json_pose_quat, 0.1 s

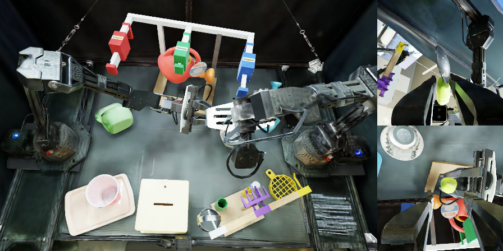R -30 -106 308, 34 12 -93, -9 99 9, 34. L 18 -92 237, -32 -93 17, 69 -11 71, 14. Camera -317 -1 840, 45 -1 -89, 2 -100 2
{"right": {"position": [-0.030, -0.106, 0.308], "rotation": [0.173, -0.036, 0.983, 0.054], "gripper": 0.034}, "left": {"position": [0.018, -0.092, 0.237], "rotation": [0.654, 0.628, 0.136, -0.400], "gripper": 0.014}}

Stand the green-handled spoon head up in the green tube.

{"right": {"position": [-0.042, -0.115, 0.341], "rotation": [0.174, -0.041, 0.983, 0.052], "gripper": 0.036}, "left": {"position": [0.016, -0.092, 0.235], "rotation": [0.657, 0.629, 0.121, -0.398], "gripper": 0.000}}
